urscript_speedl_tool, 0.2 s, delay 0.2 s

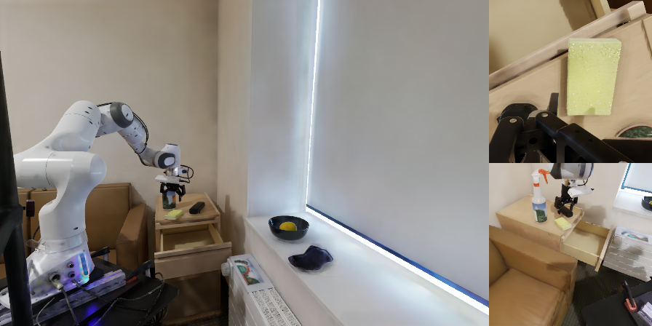R -427 437 1414, -5 99 10, -99 -6 15, 89. Camera 542, 0 14 99, 100 -2 0

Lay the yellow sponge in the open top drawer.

speedl(in_tool([-0.003, 0.003, -0.002, 0.02, 0.01, -0.01]), a=5)
rq_move(0)
